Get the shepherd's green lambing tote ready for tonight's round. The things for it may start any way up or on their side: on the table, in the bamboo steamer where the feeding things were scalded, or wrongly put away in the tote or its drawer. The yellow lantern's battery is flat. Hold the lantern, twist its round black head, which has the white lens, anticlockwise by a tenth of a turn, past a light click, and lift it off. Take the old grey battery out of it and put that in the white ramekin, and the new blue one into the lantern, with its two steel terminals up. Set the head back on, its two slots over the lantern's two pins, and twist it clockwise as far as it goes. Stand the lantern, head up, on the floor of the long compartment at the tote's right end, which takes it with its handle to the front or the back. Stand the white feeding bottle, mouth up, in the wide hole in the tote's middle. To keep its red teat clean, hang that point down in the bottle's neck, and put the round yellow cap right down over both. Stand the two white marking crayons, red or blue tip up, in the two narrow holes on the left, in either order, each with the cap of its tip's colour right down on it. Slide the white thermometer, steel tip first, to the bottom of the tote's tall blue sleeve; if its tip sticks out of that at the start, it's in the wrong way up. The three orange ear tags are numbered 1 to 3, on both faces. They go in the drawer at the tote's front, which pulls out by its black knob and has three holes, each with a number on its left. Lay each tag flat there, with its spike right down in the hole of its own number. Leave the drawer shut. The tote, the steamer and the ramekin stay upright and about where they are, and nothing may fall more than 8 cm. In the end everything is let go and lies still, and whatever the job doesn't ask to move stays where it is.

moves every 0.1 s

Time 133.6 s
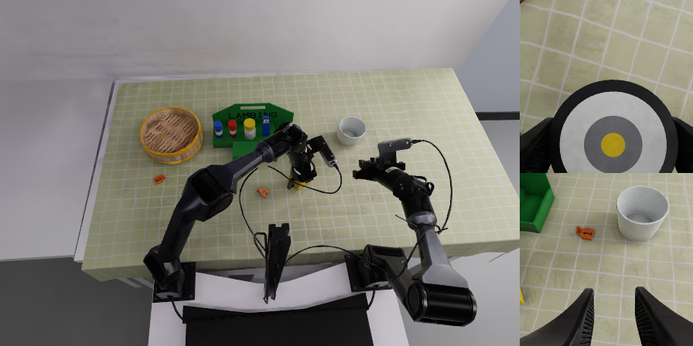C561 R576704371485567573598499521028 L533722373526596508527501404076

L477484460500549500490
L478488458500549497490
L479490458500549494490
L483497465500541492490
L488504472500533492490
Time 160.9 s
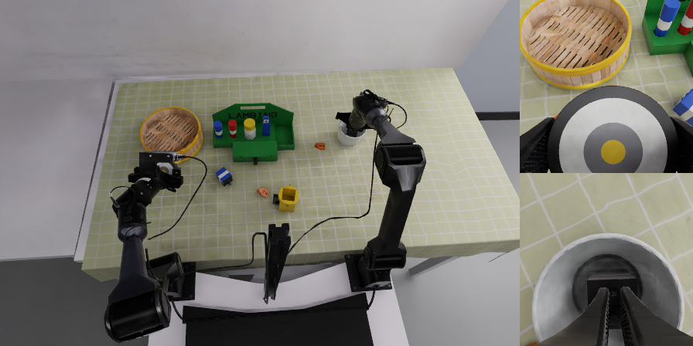C561 R583734425513594532594499465007 L429704366506567574600501491076

hold
R499500500500500501514
R499500500500500501511
R499500500500500500508
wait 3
R498492496
R496484493
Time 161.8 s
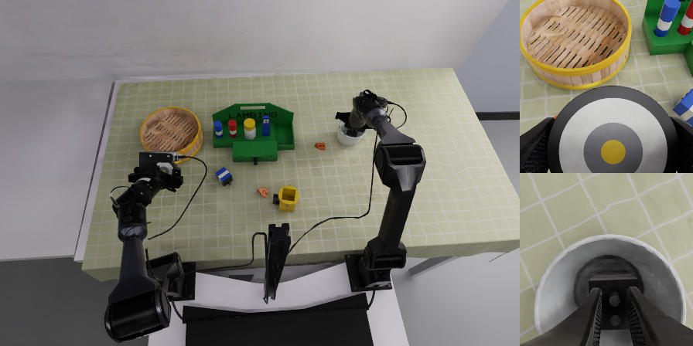C561 R582734425513594532594499466017 L429704366506567574600501491076

R490468488500499501500
R484453484501498501500
R458464488504490505500
R434480493506482508500
R417497494508476510500
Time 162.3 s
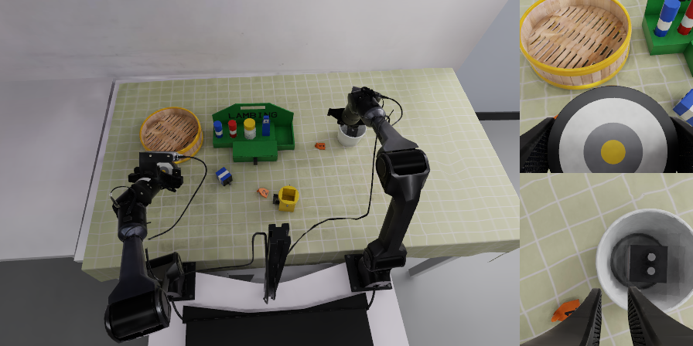C561 R568723420504593536597505476017 L429704366506567574600501491076

R411505493509474510500
R412504489511475510500
R414502487512476511500
R415499480513478511500
R417497476514479511500
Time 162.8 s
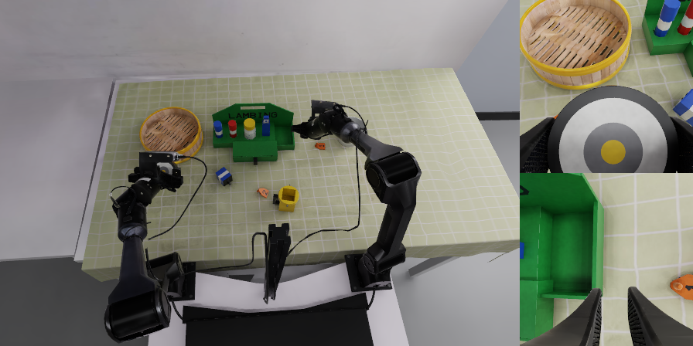C561 R533727412477587543597521511017 L429704366506567574600501491076

R419496469515480511500
R422495465515480511500
R424497461516481510500
R426500459517482509500
R428506457519484507500
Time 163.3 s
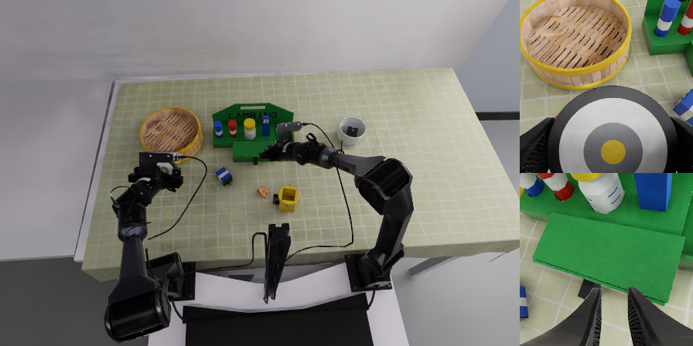C561 R502729394453574548587528541017 L429704366506567574600501491076

R431511457520486506500
R439518453523488501500
R448523448525490498500
R466520452526493494500
R480516458525495493500
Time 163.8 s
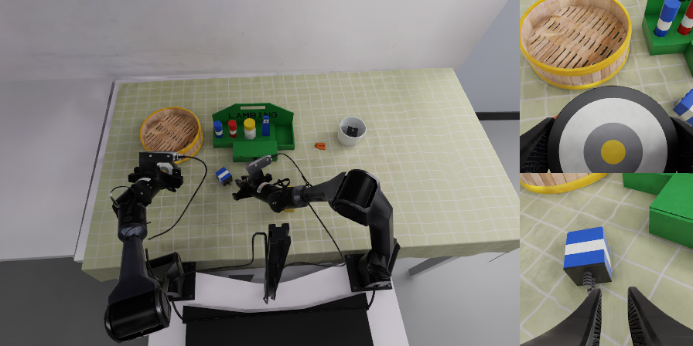C561 R480739372443558558577513562017 L429704366506567574600501491076

R492508473520498493500
R499504484515500495500
R501500494509501497500
R502499499505500499500
R502499502
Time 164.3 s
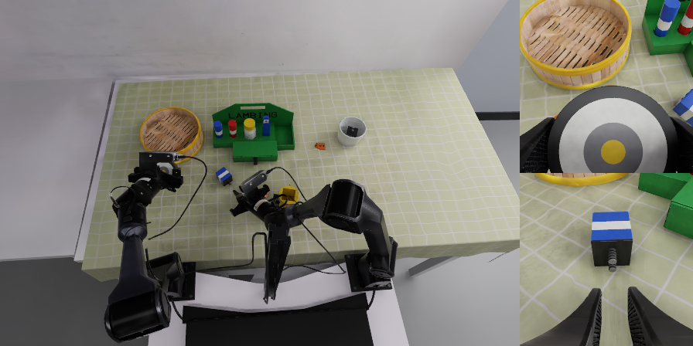C561 R479741366445551566577500564017 L429704366506567574600501491076

R501499502
hold
R500498501
hold
hold
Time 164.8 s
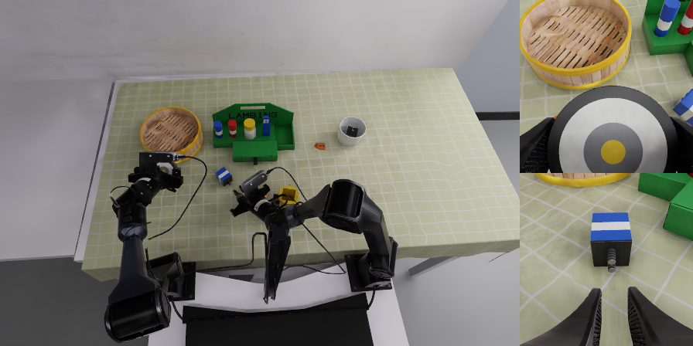C561 R479740366444550566576500565017 L429704366506567574600501491076

hold
hold
hold
R497503505500501500518
R494505510500501500518
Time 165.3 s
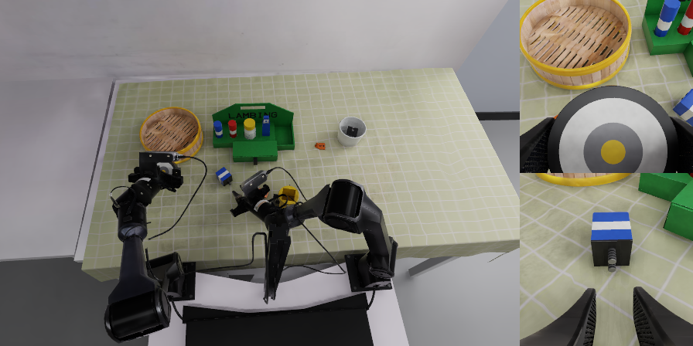C561 R479741366444550566576499565025 L429704366506567574600501491076

R490508515500501500510
R487509519
R486510518
R486511517
R488509514
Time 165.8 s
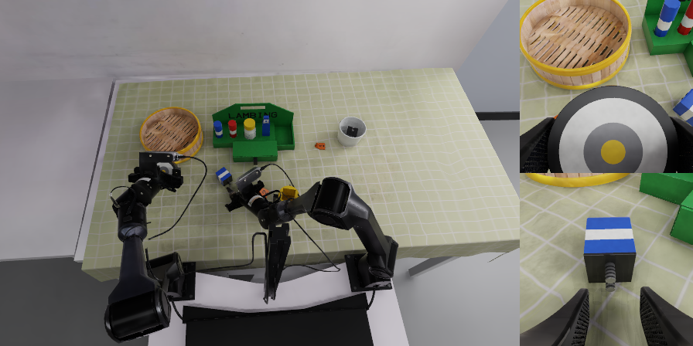C561 R474745372445550567577499564035 L429704366506567574600501491076

R490507511
R494504507
R496502504
R498501502
R498500502
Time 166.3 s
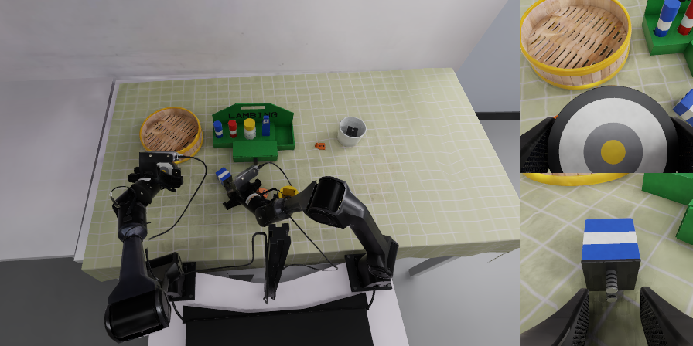C561 R472747374445550567577499564035 L429704366506567574600501491076

R498500502
R498500502
hold
hold
hold
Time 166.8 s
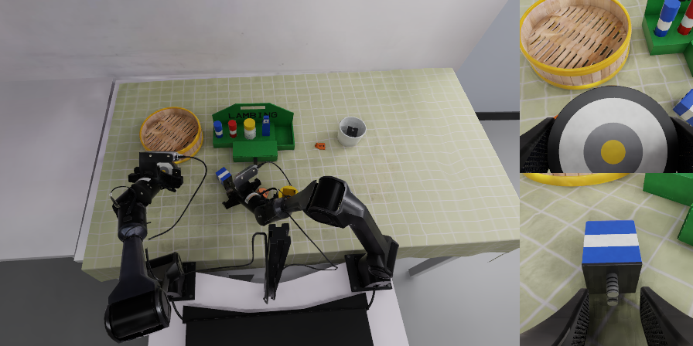C561 R472747374445550566577499564035 L429704366506567574600501491076

hold
hold
R500500500500500500465
R500500500500500500465
R500500500500500500478
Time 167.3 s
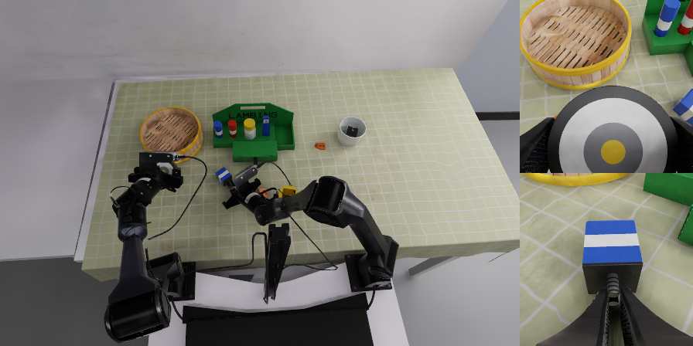C561 R472747374445550566577499564007 L429704366506567574600501491076

R500500500500500500493
R500500500500500500493
R500500500500500500493
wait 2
R501491500
R501482500
R493465491501493498493
R485447484502487497493
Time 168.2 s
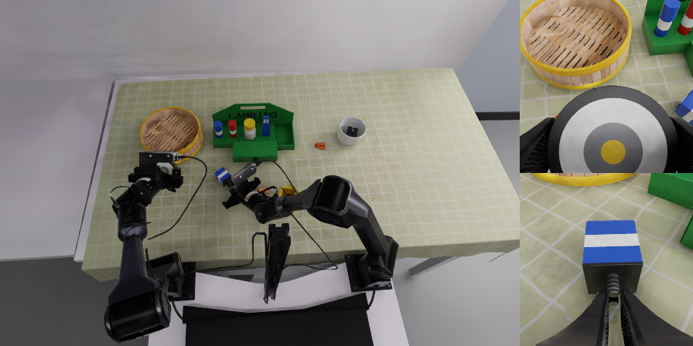C561 R471743373444553563574497568007 L429704366506567574600501491076

R476445467505473492493
R469450454508463488493
R473461445511456484493
R480468440513453481493
R493472444516454479493
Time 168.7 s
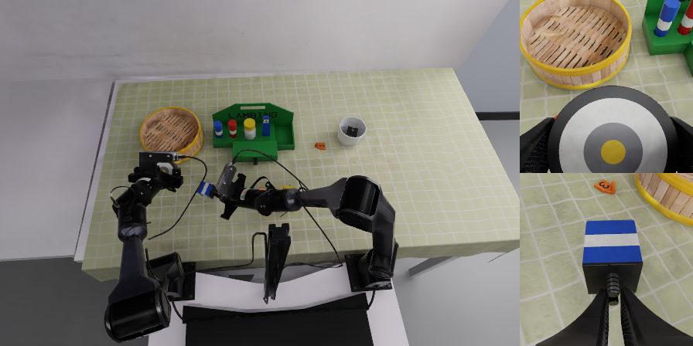C561 R464728355430562534527479594007 L429704366506567574600501491076

R503474450519456478493
R515475459521458476493
R524477466523460475493
R535477478525463473493
R542477486527465472493
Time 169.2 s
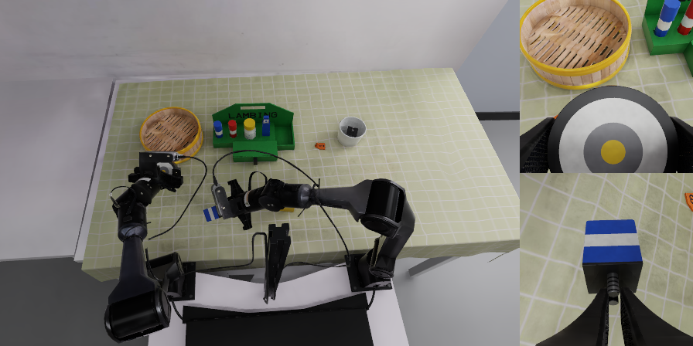C561 R473722342442580516461456581007 L429704366506567574600501491076

R551474499528469470493
R556471507529471469493
R564466518530476467493
R570462525531479465493
R576467529530482462493
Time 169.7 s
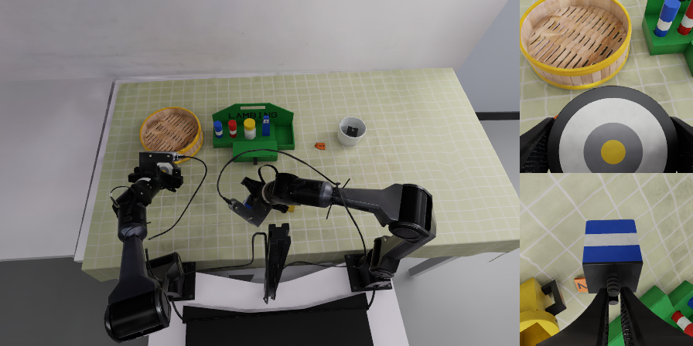C561 R498710348474590534416461539007 L429704366506567574600501491076

R579474530528484460493
R569488526523487464493
R560500520519490468493
R536509511511494481493
R517513505506497491493
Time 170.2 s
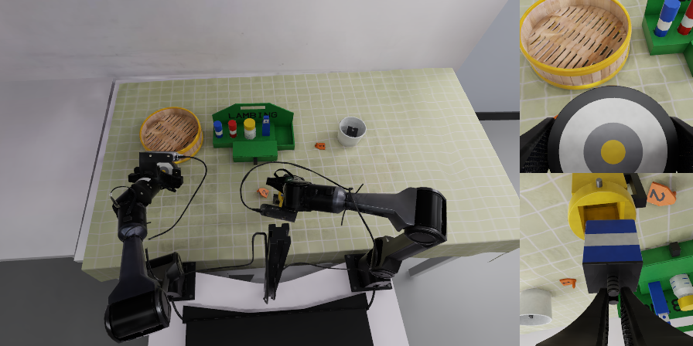C561 R520708358504583556402492518007 L429704366506567574600501491076

R504508501502498498493
R499504499
R498501499
hold
hold
hold
